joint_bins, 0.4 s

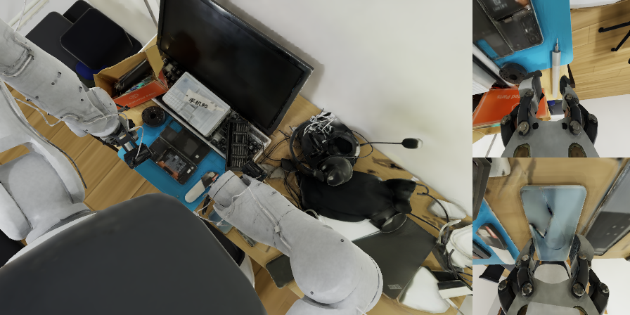R joints 14 -104 -49 -93 103 41 -5, 244 46 9, 0 0 -100, 13 -99 0, 71. L joints 110 29 -52 -135 67 -10 -23, 127 403 73, 1 3 -100, -100 9 0, 32. Camera 203 -11 1010, 14 16 -98, 75 -66 0

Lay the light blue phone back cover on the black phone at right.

143 133 140 109 142 134 118 118 128 128 128 128 128 128 128 68
